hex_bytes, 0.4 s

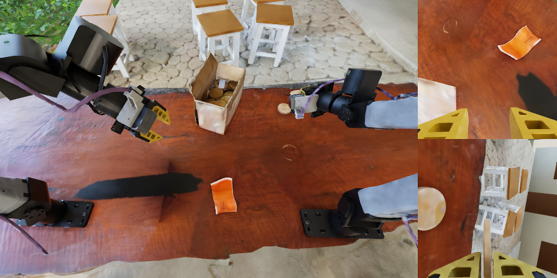R 314 447 475, -32 47 82, -15 -88 45, 5. L -113 325 243, 73 68 -10, -45 35 -82, 28. Camera 552, -2 84 55, 100 2 0

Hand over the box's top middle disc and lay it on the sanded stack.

7EC7B985780A7FF7EFFFF800800800800800800B3E
